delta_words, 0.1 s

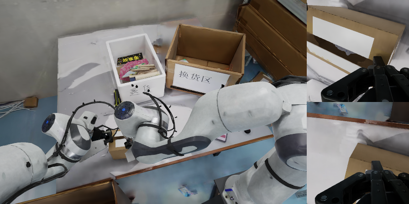R -56 855 317, 11 99 3, -93 11 -35, 0. L -207 879 357, 43 88 18, -83 47 -30, 0. Camera 1032, 0 84 55, 100 0 0

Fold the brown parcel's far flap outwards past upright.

R left 17 down 11 away 20 tipaway 1 tipright 1 close 1 L left 3 down 16 near 5 tipnear 2 tipleft 2 open 1
